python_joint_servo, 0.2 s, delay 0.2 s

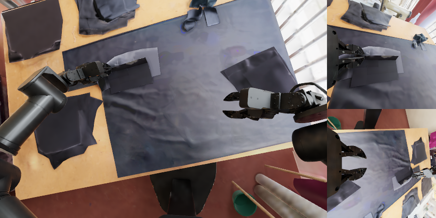R joints -34 -61 32 -133 -13 59 68, 387 -165 189, 9 50 -86, 99 -9 5, 35. L joints 95 121 68 -74 34 7 -29, 587 367 62, 46 -29 -84, -88 -27 -39, 9. Camera 303 3 815, 11 11 -99, 2 -99 -11
right.servo_j([-0.596, -1.067, 0.567, -2.327, -0.234, 1.022, 1.178])
right.gripper.move(0.035)
left.servo_j([1.658, 2.105, 1.190, -1.294, 0.586, 0.114, -0.501])
left.gripper.move(0.009)

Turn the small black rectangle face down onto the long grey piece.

right.gripper.move(0.036)
left.servo_j([1.728, 2.196, 1.203, -1.109, 0.585, 0.013, -0.479])
left.gripper.move(0.000)
